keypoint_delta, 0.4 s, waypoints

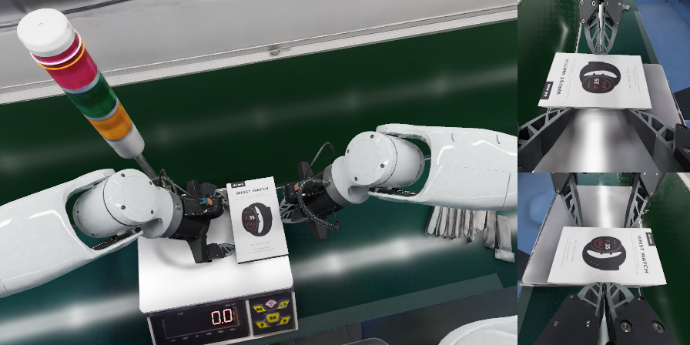R 52 661 208, -55 83 -7, -16 -3 99, 0. L -61 664 187, 56 82 11, 17 2 -99, 79. Camera 782, 0 91 42, 100 0 0

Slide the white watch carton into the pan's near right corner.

R498488487498500501498499501 L506489489502500501502499501
